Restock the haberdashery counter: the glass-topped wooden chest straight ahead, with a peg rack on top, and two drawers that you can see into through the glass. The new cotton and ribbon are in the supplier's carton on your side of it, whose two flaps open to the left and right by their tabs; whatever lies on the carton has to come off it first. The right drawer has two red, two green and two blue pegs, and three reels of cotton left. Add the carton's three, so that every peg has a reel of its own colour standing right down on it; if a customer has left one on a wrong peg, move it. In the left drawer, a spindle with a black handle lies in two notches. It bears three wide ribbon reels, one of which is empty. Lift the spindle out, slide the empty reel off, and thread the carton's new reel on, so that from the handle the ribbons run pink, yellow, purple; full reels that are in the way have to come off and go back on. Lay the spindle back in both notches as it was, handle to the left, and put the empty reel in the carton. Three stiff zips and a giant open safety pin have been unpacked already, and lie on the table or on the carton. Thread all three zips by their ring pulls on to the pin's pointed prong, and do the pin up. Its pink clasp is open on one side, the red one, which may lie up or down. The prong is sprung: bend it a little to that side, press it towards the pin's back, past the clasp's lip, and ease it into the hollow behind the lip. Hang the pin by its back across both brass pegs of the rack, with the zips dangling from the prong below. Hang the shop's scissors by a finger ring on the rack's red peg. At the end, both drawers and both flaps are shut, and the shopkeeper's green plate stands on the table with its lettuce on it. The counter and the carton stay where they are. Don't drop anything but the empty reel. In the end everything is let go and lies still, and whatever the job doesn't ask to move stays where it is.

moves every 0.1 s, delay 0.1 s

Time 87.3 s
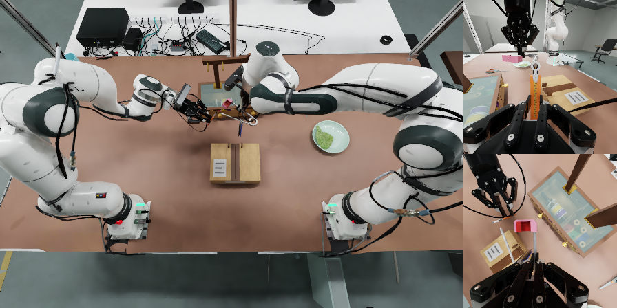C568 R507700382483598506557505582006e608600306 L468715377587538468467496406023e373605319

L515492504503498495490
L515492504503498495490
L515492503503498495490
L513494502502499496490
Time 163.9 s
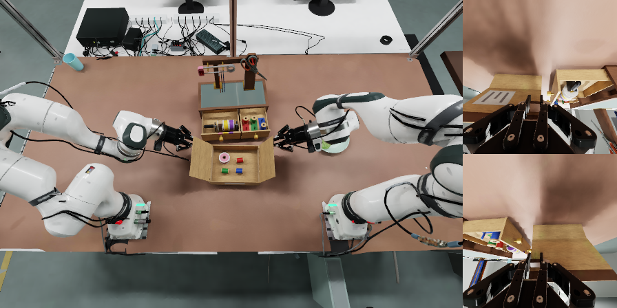C568 R542726352419558497503498400025e622593289 L449732354577564499499502600025e316626318

R517520509502502502490 L501501505503499490490
R517521509502502501490 L501501505503499491490
R516521509 L501500505502499492490
R515520509502502500490 L501500505502499493490
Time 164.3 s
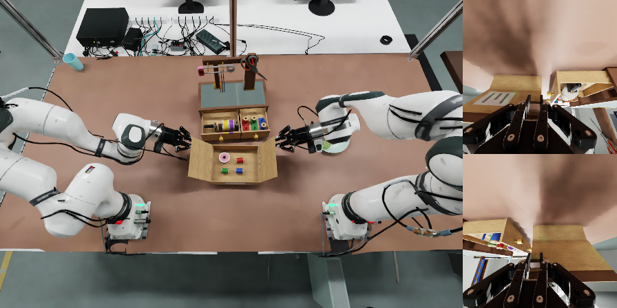C568 R544727353416554497503498400025e622594292 L448734354580560499500502600025e312632319

R514519509 L502499505502499494490
R513518508 L502498505503499495490
R512517508501502498490 L502498505503499495490
R512517508501502497490 L502498505503499496490
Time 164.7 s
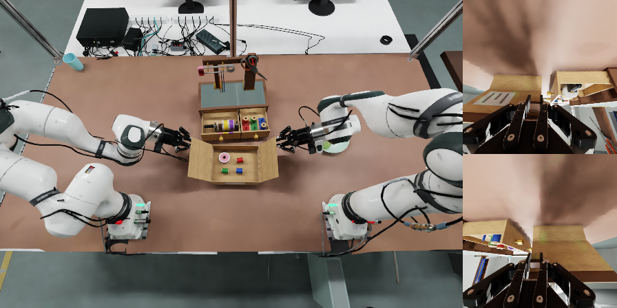C568 R544728353415552497503499400025e622594294 L448734354581558499500502600025e310635319

R512517508501502497490 L502498505503499496490
R512517508501502497490 L503497505502499496490
R511516508501502497490 L503496505502499497490
R509513507501502497490 L503496505502499498490
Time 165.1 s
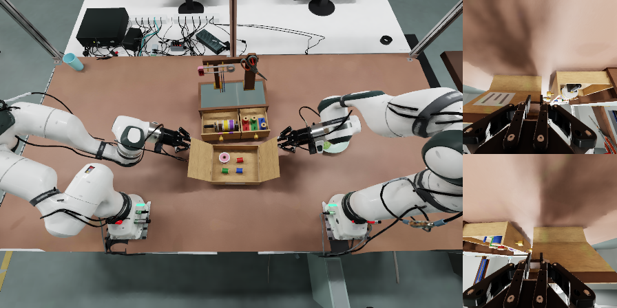C568 R546729353415553498502499400025e621594295 L448734354582557500499501600025e309637319

R504508506 L503496505
R501503505 L502496504
R499500504 L502497503
R498498503 L501498503
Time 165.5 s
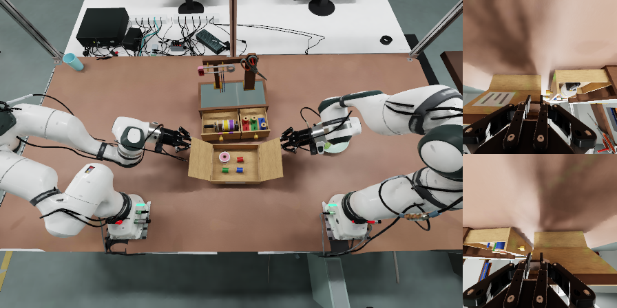C568 R548732354416555499501499400025e621595297 L449734355583555502499499600025e308639319

R498498502 L501498502
R497498501 L501498501
R497498501 L501498501
R497498500500499500521 L501498501499500500522
R498498500500499500521 L501499501499500500522
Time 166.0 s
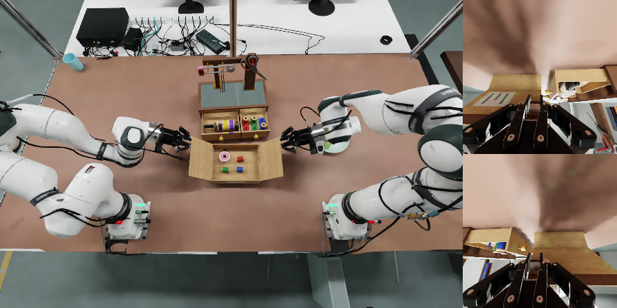C568 R548732355416555499501500400025e621595298 L449734355583555502498499600025e307639319

R498498499500499500521 L501499501499500500522
R497497498500499501515 L500500501499500500513
R514487494 L481490499
R532477493 L463479499
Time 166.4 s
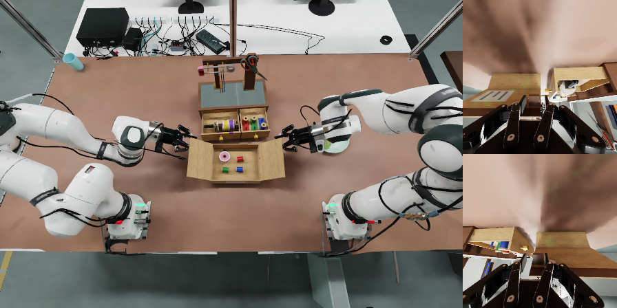C568 R548732357417555500500501400046e621595297 L449732356584555502499498600046e307638317

R547466492 L448471498498501501500
R555456491499500501500 L436471495499502504500
R526456486499500496500 L449485490499507509492
R495461481499500491500 L468498489500512513492
